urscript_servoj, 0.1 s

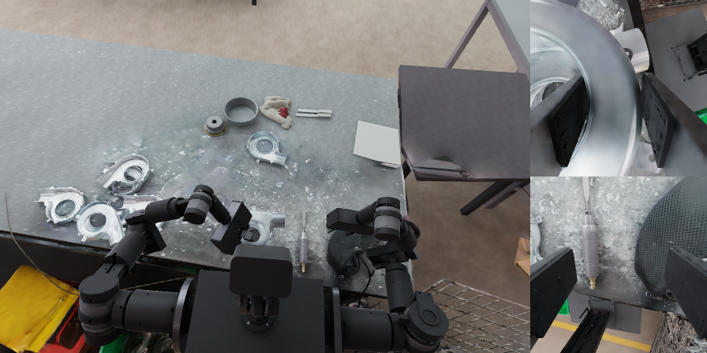R joints 159 -83 55 111 74 -133 -97, 330 -253 185, 12 21 -97, 1 -98 -21, 59. L joints -138 -87 156 -112 -64 95 15, 270 59 129, -19 -43 -88, -95 32 4, 32. Camera -99 -6 1216, 52 2 -86, 7 -100 2
servoj([2.7762, -1.4506, 0.9671, 1.9452, 1.2929, -2.3145, -1.6894]) # right
rq_move(80) # right
servoj([-2.4069, -1.5227, 2.7184, -1.9605, -1.1184, 1.6494, 0.2676]) # left
rq_move(159) # left

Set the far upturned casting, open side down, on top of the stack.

rq_move(77) # right
servoj([-2.3362, -1.5555, 2.6841, -1.9564, -1.0596, 1.7037, 0.2977]) # left
rq_move(255) # left
